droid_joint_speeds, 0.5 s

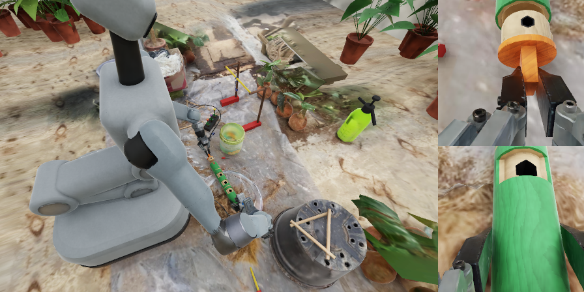R joints -28 46 -61 53 24 34 -42, 300 -189 28, -10 72 -68, 99 13 0, 52. L joints 74 -59 -15 -72 13 -19 58, 258 148 36, 9 -74 -67, -99 -13 0, 10. Camera 61 -565 1149, 21 56 -80, 94 -35 0

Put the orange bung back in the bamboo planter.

[0.00, 0.00, 0.00, 0.00, 0.00, 0.00, 0.00, 0.89, -0.02, -0.03, 0.02, 0.04, 0.03, -0.01, -0.02, 1.00]
